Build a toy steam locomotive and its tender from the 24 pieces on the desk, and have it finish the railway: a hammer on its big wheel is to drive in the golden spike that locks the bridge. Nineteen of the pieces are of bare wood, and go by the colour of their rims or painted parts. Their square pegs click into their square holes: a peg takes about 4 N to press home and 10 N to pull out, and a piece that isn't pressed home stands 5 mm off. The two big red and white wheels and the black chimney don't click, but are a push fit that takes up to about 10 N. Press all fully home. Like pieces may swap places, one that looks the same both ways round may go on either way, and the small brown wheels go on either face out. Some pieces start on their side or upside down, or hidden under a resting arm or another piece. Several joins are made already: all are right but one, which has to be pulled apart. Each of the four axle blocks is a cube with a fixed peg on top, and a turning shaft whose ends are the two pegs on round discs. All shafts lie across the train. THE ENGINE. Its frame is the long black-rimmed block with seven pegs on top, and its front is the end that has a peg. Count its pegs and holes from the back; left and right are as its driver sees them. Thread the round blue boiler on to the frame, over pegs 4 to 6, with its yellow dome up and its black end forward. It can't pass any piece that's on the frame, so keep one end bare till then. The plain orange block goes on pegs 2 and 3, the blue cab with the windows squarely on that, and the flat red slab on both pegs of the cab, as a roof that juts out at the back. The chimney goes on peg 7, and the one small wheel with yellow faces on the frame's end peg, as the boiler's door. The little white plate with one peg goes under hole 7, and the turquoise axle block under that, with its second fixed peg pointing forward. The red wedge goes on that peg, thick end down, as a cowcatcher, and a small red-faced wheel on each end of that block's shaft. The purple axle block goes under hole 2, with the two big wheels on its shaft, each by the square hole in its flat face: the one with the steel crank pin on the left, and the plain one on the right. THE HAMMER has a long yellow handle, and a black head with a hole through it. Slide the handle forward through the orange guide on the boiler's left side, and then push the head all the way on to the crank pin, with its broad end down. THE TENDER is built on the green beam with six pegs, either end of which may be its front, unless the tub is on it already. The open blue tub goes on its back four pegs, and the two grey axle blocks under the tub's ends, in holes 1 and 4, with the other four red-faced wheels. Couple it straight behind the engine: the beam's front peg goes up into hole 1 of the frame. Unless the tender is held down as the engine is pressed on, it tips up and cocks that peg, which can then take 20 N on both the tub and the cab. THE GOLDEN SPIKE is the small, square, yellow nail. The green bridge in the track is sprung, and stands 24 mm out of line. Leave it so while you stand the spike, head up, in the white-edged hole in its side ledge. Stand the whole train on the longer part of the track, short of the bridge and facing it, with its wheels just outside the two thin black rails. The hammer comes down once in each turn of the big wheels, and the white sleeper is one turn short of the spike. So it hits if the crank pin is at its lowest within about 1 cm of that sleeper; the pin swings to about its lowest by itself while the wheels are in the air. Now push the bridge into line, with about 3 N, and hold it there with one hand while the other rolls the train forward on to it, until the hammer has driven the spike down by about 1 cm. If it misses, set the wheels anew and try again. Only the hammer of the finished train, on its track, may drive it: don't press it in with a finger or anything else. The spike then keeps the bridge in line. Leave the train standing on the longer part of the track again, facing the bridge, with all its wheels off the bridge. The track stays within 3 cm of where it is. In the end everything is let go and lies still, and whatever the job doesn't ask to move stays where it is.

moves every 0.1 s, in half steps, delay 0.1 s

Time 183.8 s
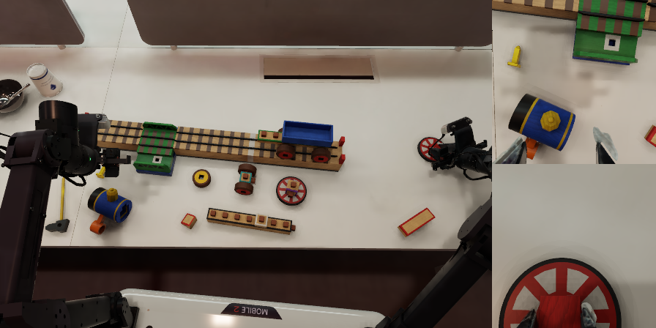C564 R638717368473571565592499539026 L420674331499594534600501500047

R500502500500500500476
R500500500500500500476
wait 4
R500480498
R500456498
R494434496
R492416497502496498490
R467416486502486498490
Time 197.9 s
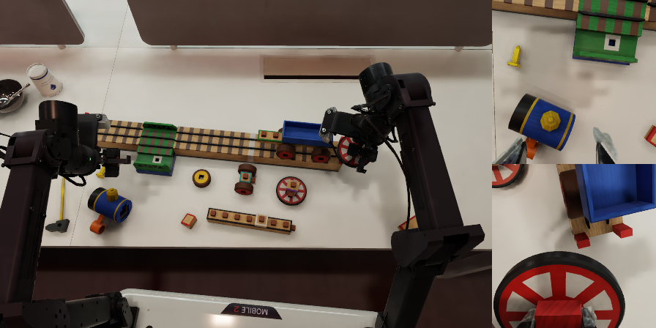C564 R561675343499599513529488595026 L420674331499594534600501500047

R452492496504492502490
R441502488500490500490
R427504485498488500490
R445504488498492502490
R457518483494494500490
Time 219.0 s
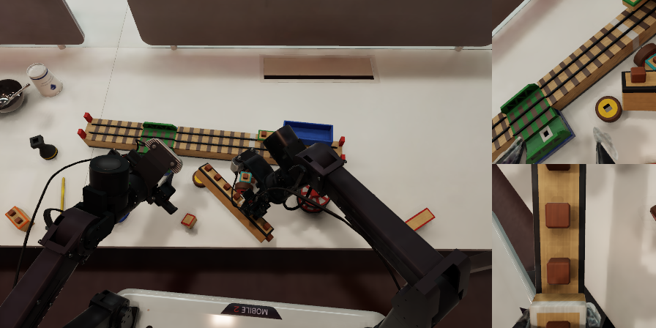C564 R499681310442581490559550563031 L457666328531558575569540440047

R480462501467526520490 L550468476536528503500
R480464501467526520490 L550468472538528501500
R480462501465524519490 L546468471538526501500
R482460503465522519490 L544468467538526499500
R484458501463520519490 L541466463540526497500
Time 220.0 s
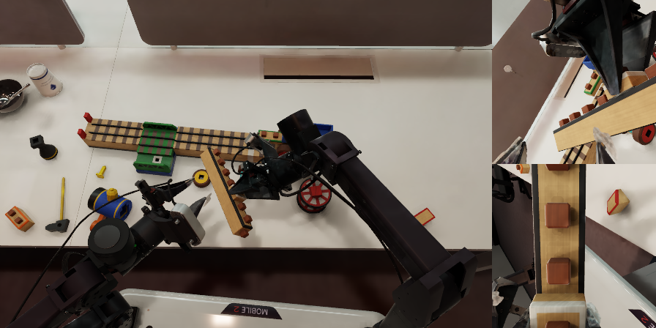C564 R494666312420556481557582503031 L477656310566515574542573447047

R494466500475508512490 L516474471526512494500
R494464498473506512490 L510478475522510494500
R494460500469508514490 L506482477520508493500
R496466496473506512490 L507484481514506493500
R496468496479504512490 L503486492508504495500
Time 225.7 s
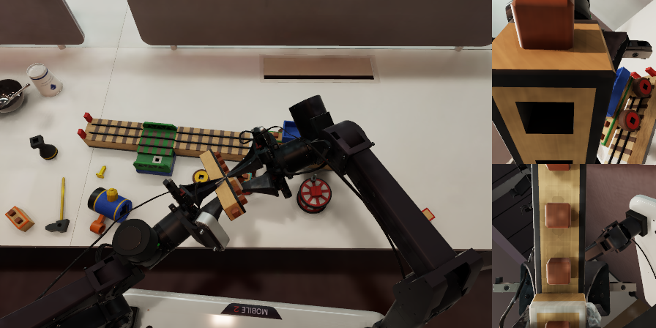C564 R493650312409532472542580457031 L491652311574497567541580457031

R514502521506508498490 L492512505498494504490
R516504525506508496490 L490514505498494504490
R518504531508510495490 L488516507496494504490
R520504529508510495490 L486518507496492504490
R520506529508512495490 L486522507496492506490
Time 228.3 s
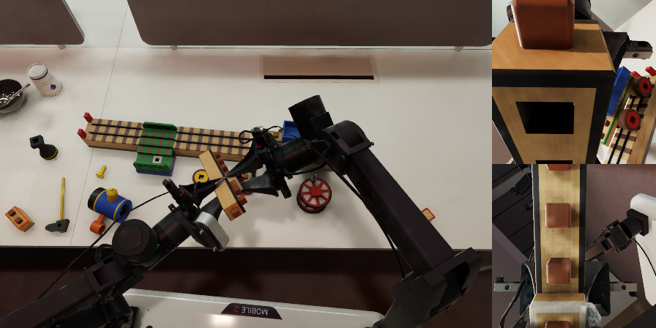C564 R493650312409531472541580457031 L491652311574498568542580457031

R520504529508510493490 L485522509496490506490
R520506529508512493490 L483526511494490506490
R520506531508512495490 L481528513495488508490
R520506531508512495490 L483528513495488508490
R520506531508512495490 L483526513495488508490
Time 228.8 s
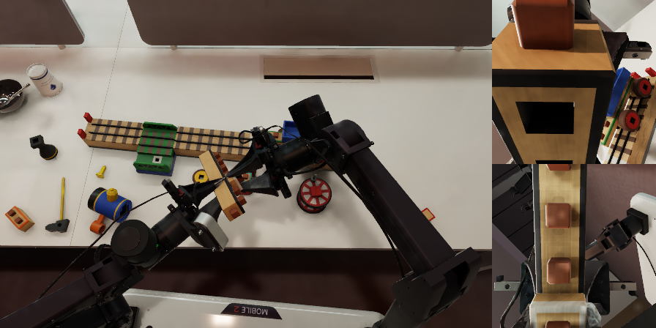C564 R494650313409532473541581457031 L490653311573499569542580457031

R507506510504504494490 L492512507498494504490
R498508496 L496494502
R500508498 L496490502
R500510502 L498490502
R500508502 L498492500
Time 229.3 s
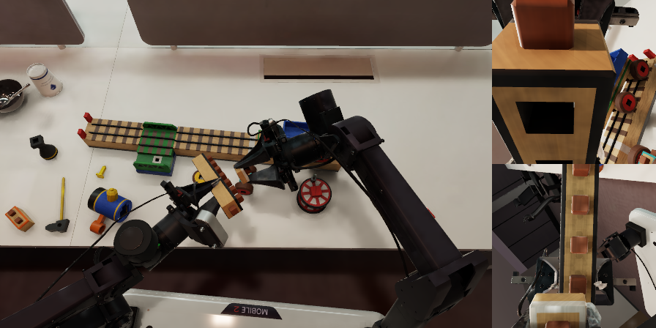C564 R496649316409534478540581458031 L489656313570503572541580457031

R500506500 L500496500
hold
hold
hold
hold
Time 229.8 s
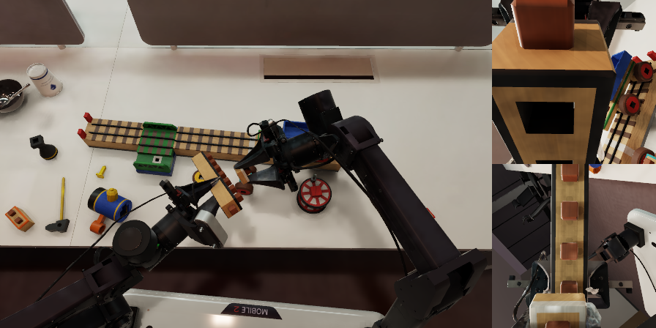C564 R496650316409535478541581458031 L488655313570502572542581458031

R517498511 L479506489
R536496521 L458510479
R539506519504498494490 L445512488498494502490
R535518510507496487490 L442518502498488502490
R520534497509494481490 L446514530496480502490
R509546491510492475490 L451506550496476502490
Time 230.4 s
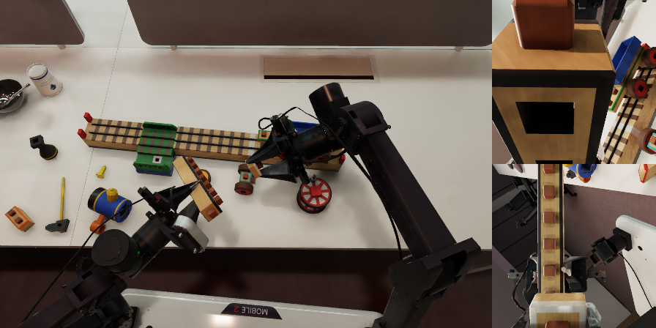C564 R503653320411540478546579461031 L477656312564500577545581462031

R503542492510492477490 L463498549498478500490
R501542488511492479490 L464486551500478498490
R499544488512492477490 L460480557502474496490
R499546488512492477490 L456480559502474496490
R497550484514488473490 L455484549502476496490
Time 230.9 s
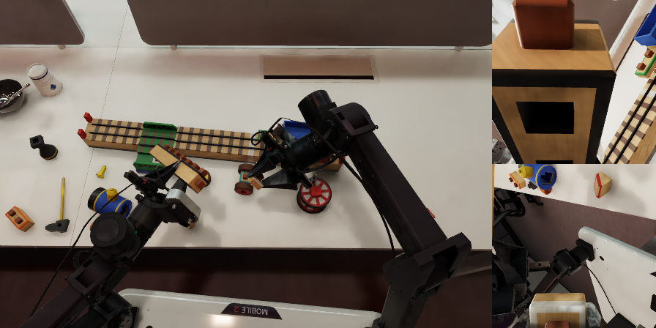C564 R503663317422558476562572470031 L467658325547503588550581470031

R499560484516488469490 L453484544504478496490
R499566482518486467490 L470486526504486496490
R499568486520486466490 L487488511502494498490
R499564490524486466490 L500488500
R499562490524488466490 L500492500
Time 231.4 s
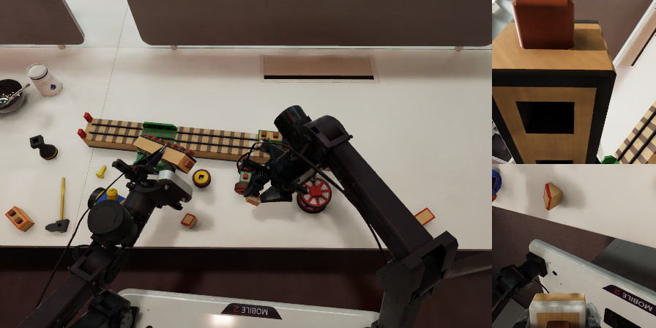C564 R502677312442578477581557488031 L460656332536502593554581477031

R501560492526488468490
R502556494526488470490
R500552496530488472490
R500548498530490472490
R498546500532490474490
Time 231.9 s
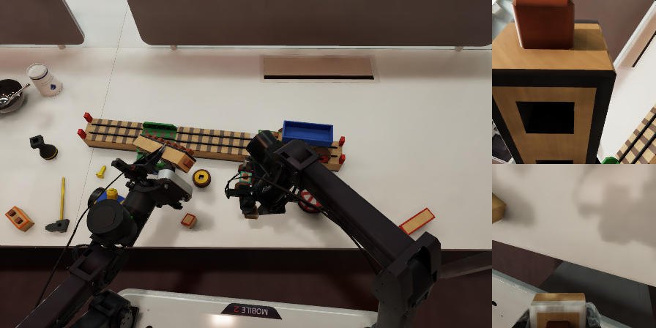C564 R502692309466593487593535507031 L460656332536502593554581477031

R498546504534492473490
R496548504534492475490
R494548504536492477490
R494552506537494479490
R495550508533496484490
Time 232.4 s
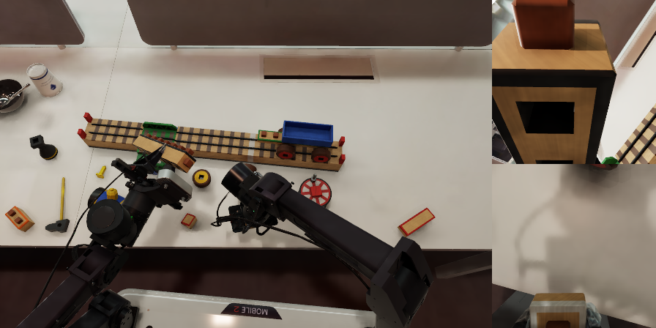C564 R501706307486599508597511523031 L460656332536502593554581477031

R495530510523500490490
R497526512516502495490
R499530510512504497490
R500532506508504497490
R500520506506502500490
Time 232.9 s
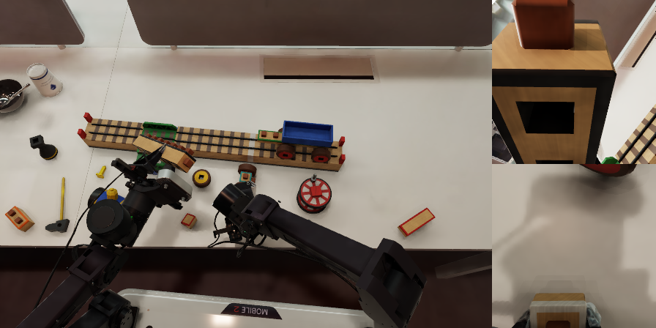C564 R500714307492597521596502527031 L460656332536502593554581477031

R501514508
R500514506
R502516506
R502516506
R502516506
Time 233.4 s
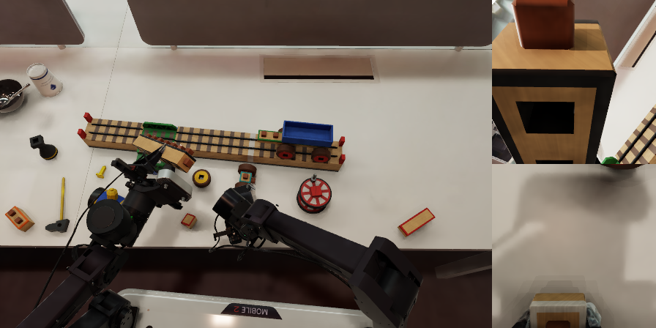C564 R500718307492597522596502527031 L460656332536502593554581477031

R502516506
R502510506
R502504506
R502504506
R502504506
R502504506
R502502506
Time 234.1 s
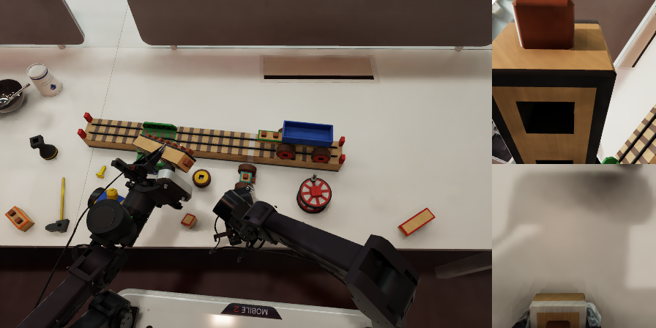C564 R500720307492597522596501528031 L460656332536502593554581477031

R502502506
R500502504
hold
R500502502500502500518
R500502500500502500518
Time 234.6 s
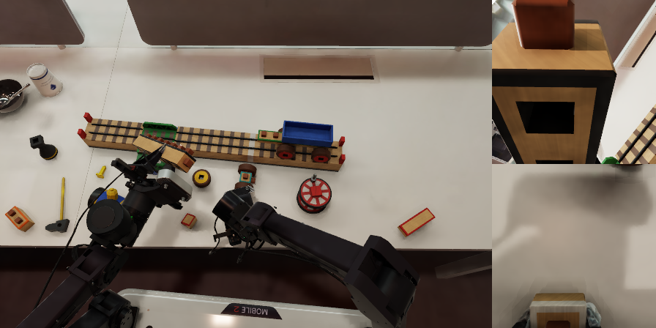C564 R499720308492597524596501527031 L460656332536502593554581477031

R500502500500500500515
R506500496
R506500496
R506500496
R506500496
R506500496
R504500496
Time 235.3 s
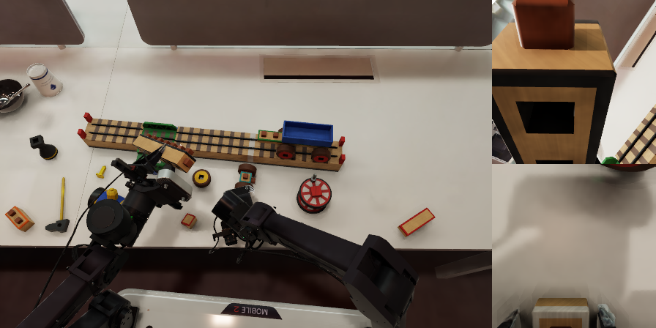C564 R499721308492597524596501527047 L460656332536502593554581477031

R502500496
hold
hold
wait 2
R502480494500500500505
R503458488500500500505
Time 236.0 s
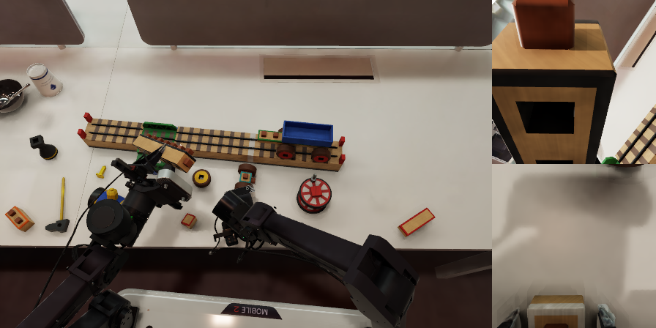C564 R500721307493597523596500527048 L460656332536502593554581477031

R501436490
R493424492504500506500
R494418494505490512500
R496414494505482516500
R492430499507482514500
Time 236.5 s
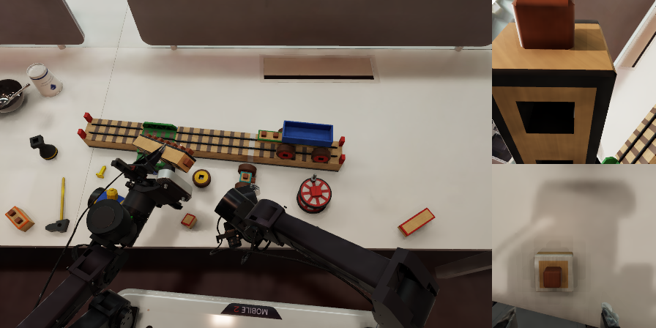C564 R502708304492597522596502529051 L460656332536502593554581477031

R490436503509474515500
R492436503511466519500
R492430503514462523500
R490432505518462525500
R488438505520462525500
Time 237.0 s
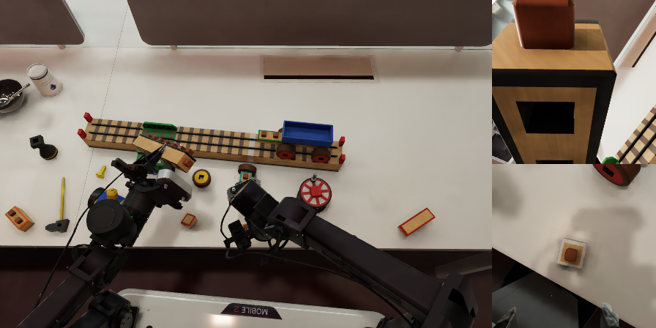C564 R503694302475594522586511549051 L460656332536502593554581477031

R488440507524460522500
R486440507526460522500
R488440507528462522500
R488440505530464522500
R490440505530464522500
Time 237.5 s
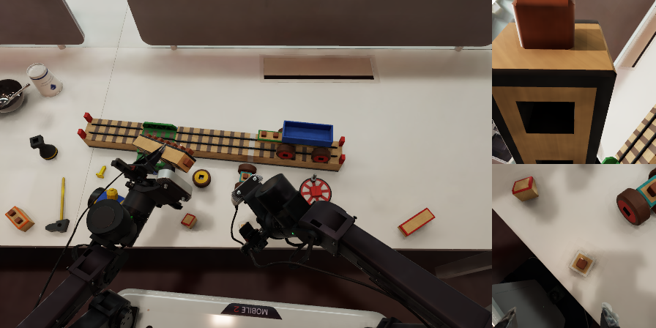C564 R504683301455586524567514573051 L460656332536502593554581477031

R490440505532466522500
R490440503534466520500
R492440503536466519500 L518504497498508500490
R494440502538466519500 L536506495494518502490
R496440500539468519500 L561510488490532505490
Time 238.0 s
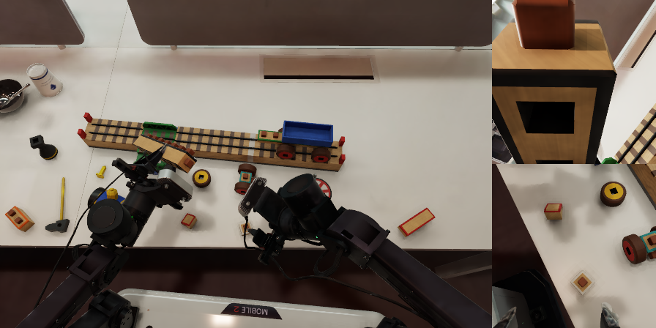C564 R505673300439575527545505589051 L462656332538503592554581476031

R496440498539470517500 L575514481488540505490
R496440496541470517500 L580520472486544507490
R498440496541472517500 L578520470486544507490
R500440494543472515500 L576518464486544505490
R499440492543474515500 L575518460486544505490
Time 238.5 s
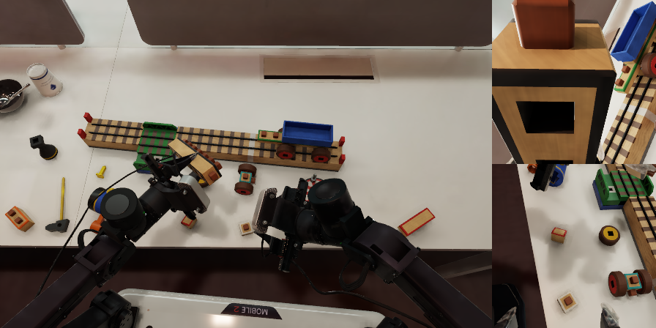C564 R507664297426561529525484596051 L478659327563512576540579454031

R501440490545474515500 L571516455486544505490
R503440490545474515500 L567516453486544505490
R503440490545476513500 L562516449486544503490
R503446488543480511500 L557514450488540503490
R501456492533484510500 L539510461490530503490
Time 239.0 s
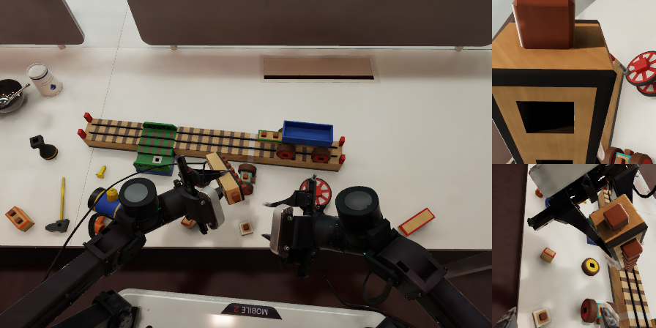C564 R509655294417547530510459591051 L493662317584521550520573435031

R500462494529488510500 L530506466492524503490
R500464494527488508500 L526506468492522503490
R500462494525490508500 L526508468492522501490
R500464494523490508500 L520508472494520500490
R498470496519494509500 L517506479496516500490
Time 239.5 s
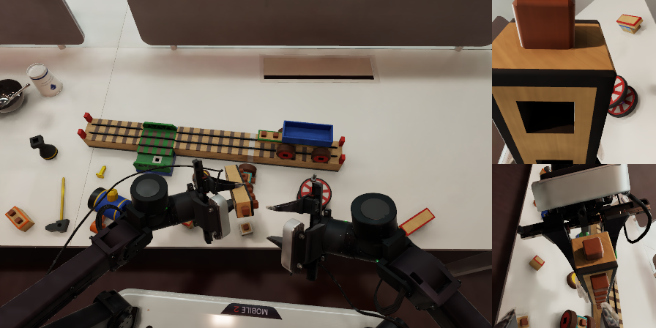C564 R511651292413539530503445583051 L499663311591524534508569428031

R498472498517494507500 L513504481496514500490
R498472500517494507500 L513502481496512500490
R498470498517494507500 L513504479496512502490
R498470496517494507500 L513504479496514502490
R498472496515494507500 L511504481496512500490
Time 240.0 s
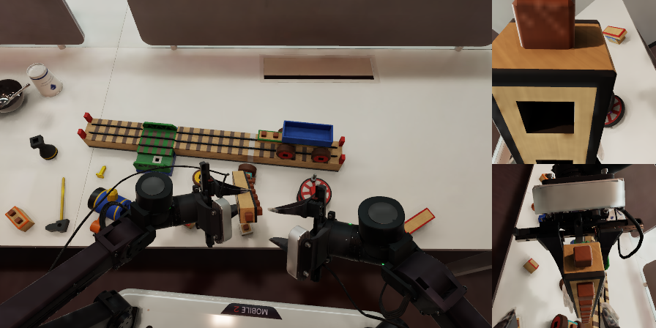C564 R512649290411536529501438578051 L502663308593525525502567426031

R496476500513496507500 L507504485496510500490
R494476502511498507500 L505504490498506500490
R494478502508498505500 L503504492
R496478504508500505500 L502504494
R496480504506500506500 L502504494
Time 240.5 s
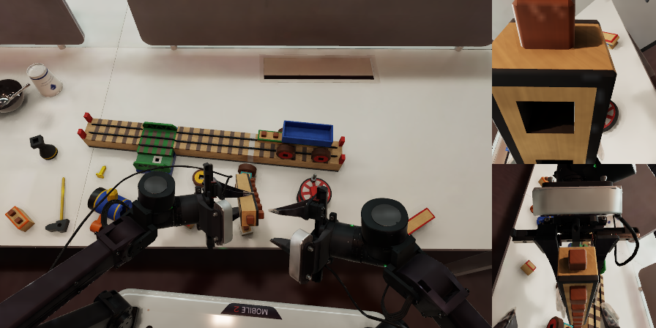C564 R512648290411535529501436577051 L503663306594525523500566425031

R496478504506500506500 L502502494
R496482504506500504500 L502502494
R498486502 L502504496
R498494502 L500504498
hold
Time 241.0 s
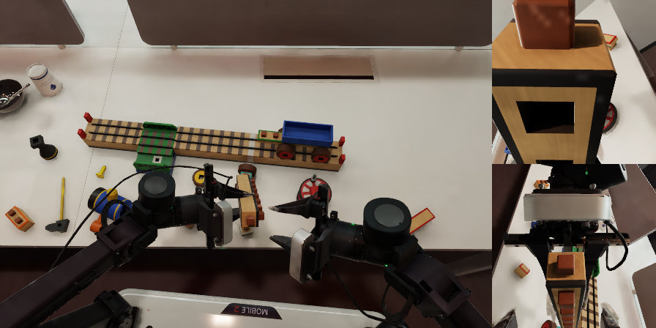C564 R512646290410532530502434575051 L503663306594525522500566425031

hold
hold
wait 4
R480504505
R465510511
R471508512
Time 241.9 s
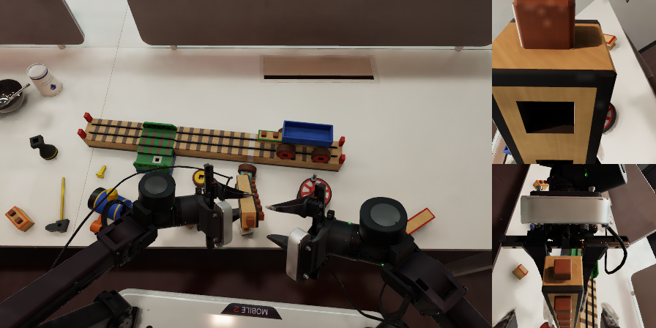C564 R509646291410532530501433575051 L503663306594526521499566425031

R477506512
R477508510
R476508508
R484506505
R488504505
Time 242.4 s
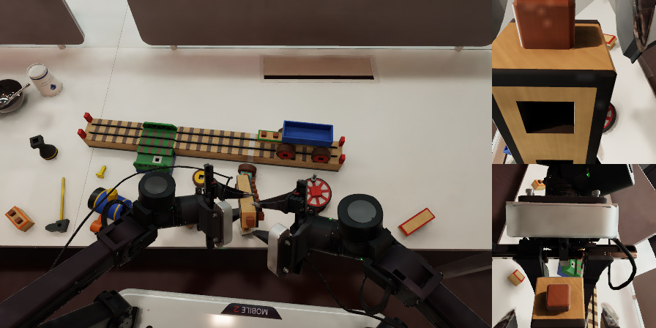C564 R503648293410532530501433574051 L503663306594526521499566425031

R488506505
R486506505
R486506505
R486506505
R490502503
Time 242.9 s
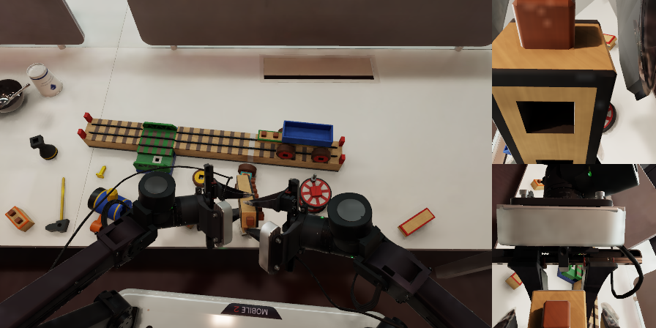C564 R500650294410532530501433574051 L503663306594526521499566425031

R496500502
hold
hold
hold
R500498500498500502460
R500500500498500502460
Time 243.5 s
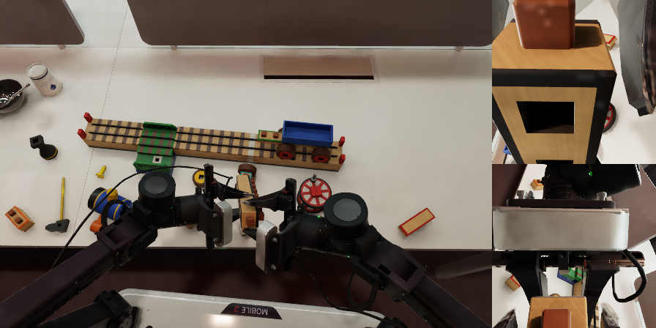C564 R499650295410532530501433575045 L503663306594526521499566425031

R500500500498498500462
R500500498498498500470
R500500496498498500470
R500500496500498500470
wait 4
L500500498500500500515
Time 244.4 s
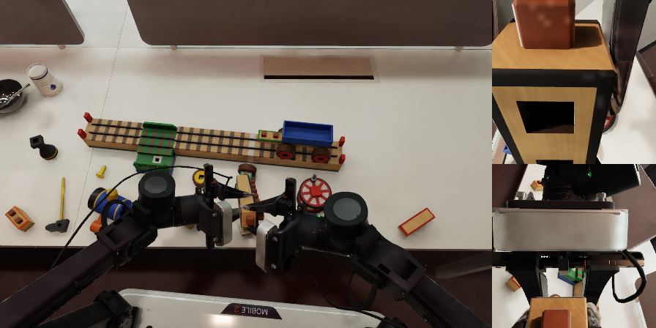C564 R499650295410532530501434575031 L503663306594526522499566425031

L500500500500500500515
L500500500500500500513
R500496504
R500496506
R500496506
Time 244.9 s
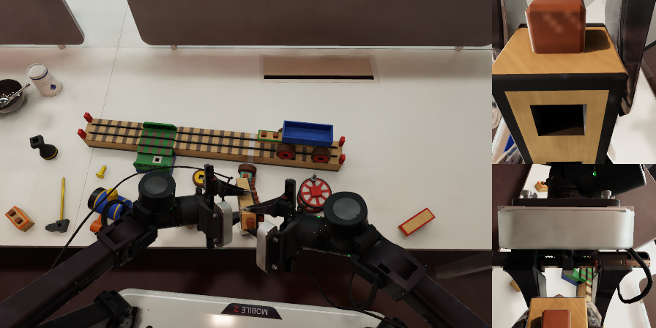C564 R499650294410533528500435576031 L503663306594525521499566425045

R500496504
R500498504
hold
hold
hold
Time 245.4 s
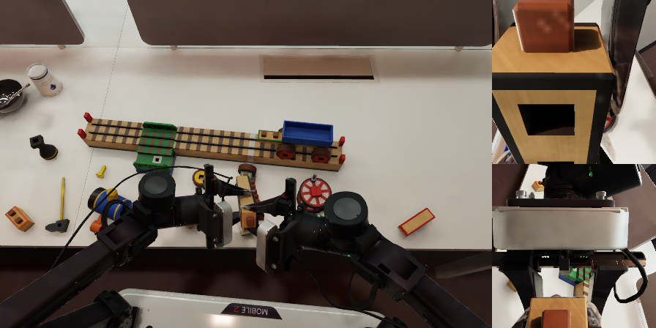C564 R499650294410532529501434575031 L503663306594525521499566425045

hold
R498506502490504501490 L480496495
R496510504482506501490 L459490491
R497516508470510502490 L445488486
R495522508460512503490 L441490484496502502500
R495526508454512501490 L440494498488492505500
R497524508454514501490 L442498508480486505500
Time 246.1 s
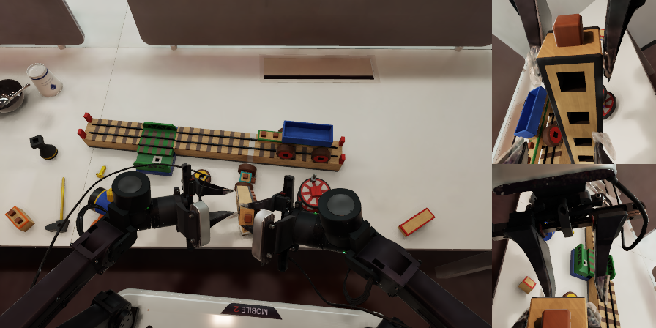C564 R498653296411536529507448585031 L492660305594526524502566424045

R496518506456514503490 L447502522474480506500
R496518506456514503490 L454506527470476506500
R496522506454516503490 L458508531466472506500
R496522504454516503490 L460510533466470506500
R496520502454516503490 L460514535466468506500
